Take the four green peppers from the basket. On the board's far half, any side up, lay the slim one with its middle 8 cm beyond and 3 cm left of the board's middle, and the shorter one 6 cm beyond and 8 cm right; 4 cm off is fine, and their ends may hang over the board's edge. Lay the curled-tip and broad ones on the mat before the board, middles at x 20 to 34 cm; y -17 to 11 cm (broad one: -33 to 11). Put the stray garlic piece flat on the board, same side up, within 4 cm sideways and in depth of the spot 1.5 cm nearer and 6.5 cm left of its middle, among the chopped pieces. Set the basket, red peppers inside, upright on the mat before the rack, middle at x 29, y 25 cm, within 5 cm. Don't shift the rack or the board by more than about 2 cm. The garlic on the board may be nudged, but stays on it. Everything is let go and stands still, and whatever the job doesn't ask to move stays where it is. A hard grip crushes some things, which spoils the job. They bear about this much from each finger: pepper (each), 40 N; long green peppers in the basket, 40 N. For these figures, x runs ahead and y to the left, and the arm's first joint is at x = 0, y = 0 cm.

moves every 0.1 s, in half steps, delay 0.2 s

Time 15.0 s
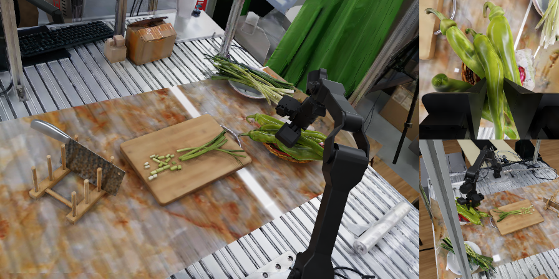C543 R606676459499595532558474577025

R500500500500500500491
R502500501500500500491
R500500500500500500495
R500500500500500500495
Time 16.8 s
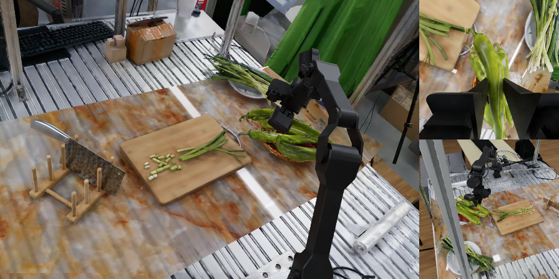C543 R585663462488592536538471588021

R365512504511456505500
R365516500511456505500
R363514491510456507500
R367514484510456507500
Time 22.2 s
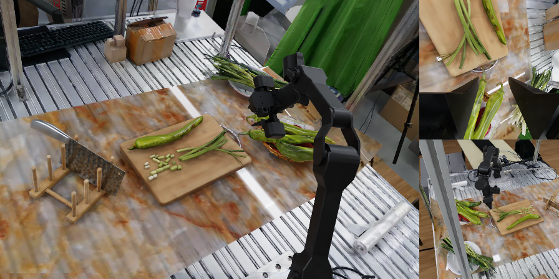C543 R577662456467589531475460588055

R628480475492514491500
R626478468492514491500
R620482460490512493500
R619482456492512493500
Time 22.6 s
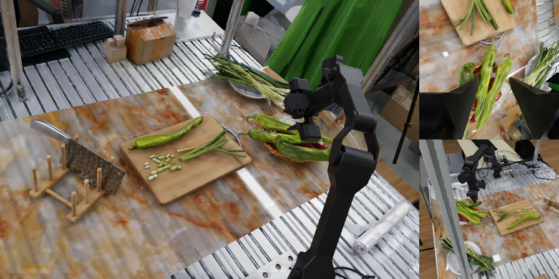C543 R602658452475592530482465592055

R594502463491510495500
R571522471493508496500
R538556484492504498500
R524578490494502500500
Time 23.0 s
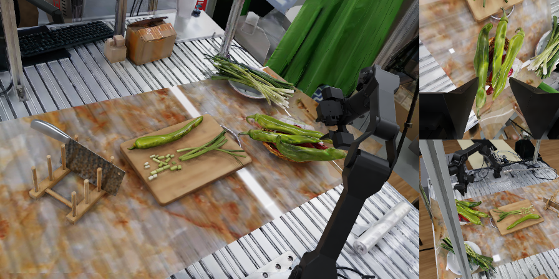C543 R622658445481594526487471595055

R509572496
R499552498
R498524499
R500506500
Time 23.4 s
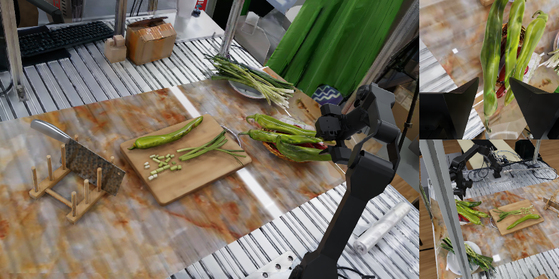C543 R625671443481595524488473596055

hold
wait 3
R498518501
R496532505
R495540509498498499500
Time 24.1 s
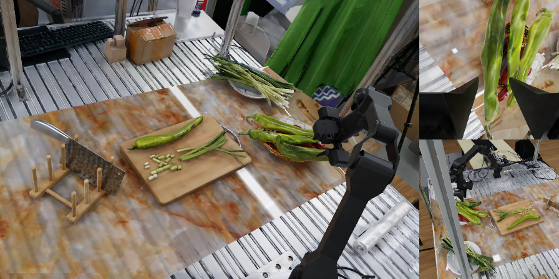C543 R625672443481595524488473596055

R493542508
R494534507
R496526507
R496518507
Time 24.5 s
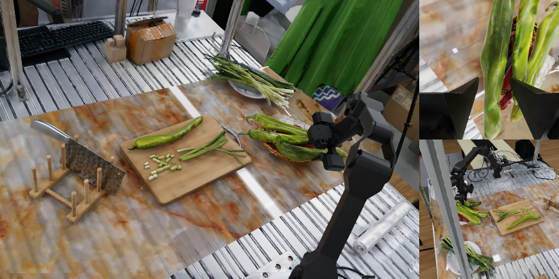C543 R623680445481595523487474596055

R497516503
R499510502500502500495
R498504501500500500495
R498502499500500500491
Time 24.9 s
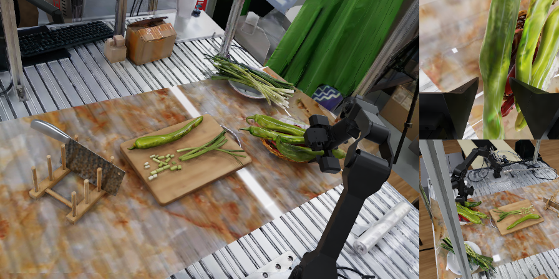C543 R623683446481595523487474596052

R500500500500500500491
R500502500499500502491
R499500502500500500491
R500500500500500500495
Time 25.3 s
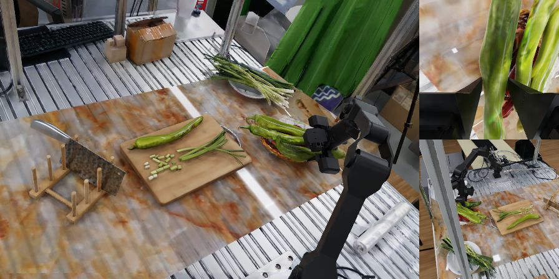C543 R623683446481595523487474596041

R502500501500500500491
R500500500500500500495
R500498500500500500495
R498502499500500500495
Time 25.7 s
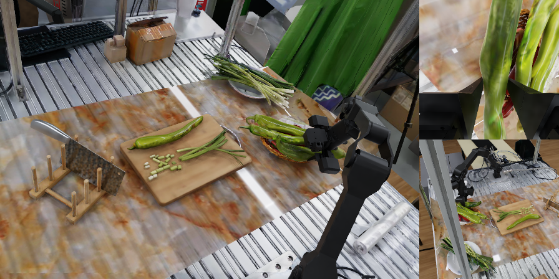C543 R623683446481595523487474596037

R499500502500500500506
hold
hold
hold
hold
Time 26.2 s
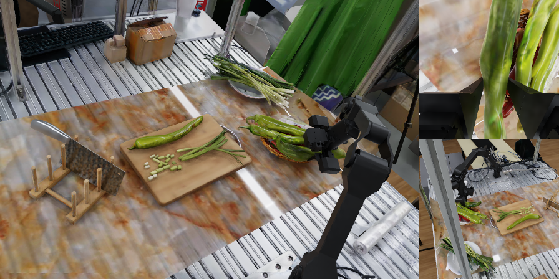C543 R623683446481595523487474596038

R503476497
R506452493
R493436490500498500500
R482432484498498501500
R445454480493494502500
